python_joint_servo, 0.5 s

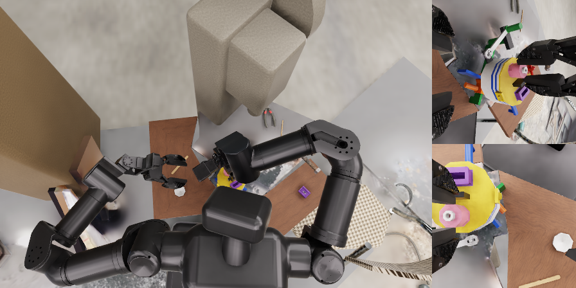R joints 68 -166 -81 -126 -51 71 49, 295 19 197, -1 -2 -100, 82 57 -2, 31. L joints 44 68 31 -135 36 17 -58, 278 182 182, 7 -82 -57, -100 -9 0, 54. Camera 20 58 1302, 32 1 -95, 6 -100 1
right.servo_j([1.187, -2.890, -1.414, -2.205, -0.885, 1.233, 0.853])
right.gripper.move(0.031)
left.servo_j([0.767, 1.182, 0.543, -2.355, 0.632, 0.292, -1.014])
left.gripper.move(0.054)

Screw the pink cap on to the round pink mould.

right.servo_j([1.334, -2.944, -1.600, -2.088, -1.188, 1.550, 0.545])
right.gripper.move(0.000)
